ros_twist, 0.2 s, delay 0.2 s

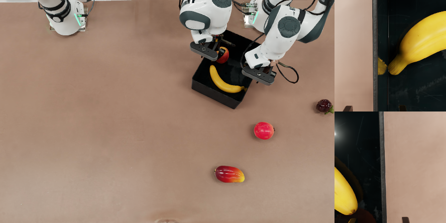R 242 197 70, 0 0 -100, -49 -87 0, 44. L 355 399 69, 0 0 -100, -48 -87 0, 45. Camera 859 30 1031, -34 -2 -94, 0 100 -2

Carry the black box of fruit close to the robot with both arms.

right_twist: {linear: {x: 0.000, y: 0.000, z: 0.000}, angular: {x: 0.00, y: 0.00, z: 0.00}}
right_gripper: {position: 0.040}
left_twist: {linear: {x: 0.002, y: 0.002, z: -0.001}, angular: {x: 0.00, y: 0.01, z: -0.03}}
left_gripper: {position: 0.041}
